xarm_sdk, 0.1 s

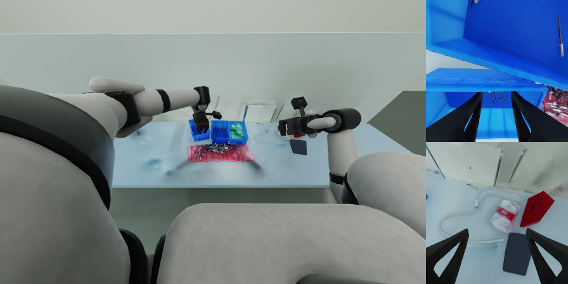R 511 -296 108, 74 -10 -66, 3 -98 18, 89. L 568 126 26, 0 -1 -100, -95 -31 0, 44. Base. Camera 66 60 460, 70 1 -72, 1 -100 0
right.set_servo_cartesian([511.0, -295.8, 108.2, 164.5, -46.4, 13.3])
right.set_gripper_position(843)
left.set_servo_cartesian([567.6, 126.4, 26.1, 180.0, -0.3, -72.2])
left.set_gripper_position(418)
base.move(0.0, 0.0, 0.0)

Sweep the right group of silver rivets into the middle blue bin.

right.set_servo_cartesian([511.0, -295.8, 108.1, 164.6, -46.3, 13.2])
left.set_servo_cartesian([567.1, 119.6, 49.6, 180.1, -0.6, -73.1])
left.set_gripper_position(430)
base.move(-0.1, 0.1, 0.0)
